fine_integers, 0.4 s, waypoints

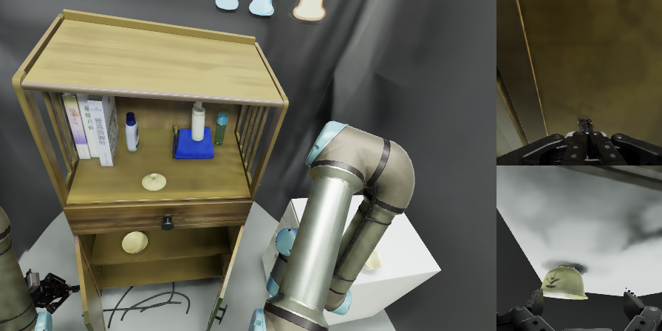R 363 -584 -77, 8 -87 -48, 99 14 -8, 88. L 438 292 -324, 28 -76 -59, -94 -35 1, 0. Camera -2 2 711, 67 -28 -68, -19 -96 20
36257,-58383,-7693,14110,17084,-9275,8760,43782,29151,-32376,19861,-13629,10014,33

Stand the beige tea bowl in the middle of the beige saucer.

34177,-60695,-7932,15494,15472,-9450,8760,43771,29162,-32389,19846,-13599,10034,1
